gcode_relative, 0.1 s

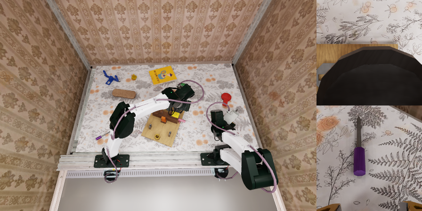R 215 -395 60, 50 -66 -57, -77 -64 6, 43. L 304 -95 138, 45 -22 -87, -37 -93 4, 80. Camera -169 16 958, 49 2 -87, -1 -100 -3

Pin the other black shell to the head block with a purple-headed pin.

T1 G91 G1 X0.0 Y0.0 Z0.0 A0.1 B-0.1 C0.1 S42.4
T2 G91 G1 X0.3 Y-0.4 Z-1.4 A0.1 B0.4 C-0.1 S39.0
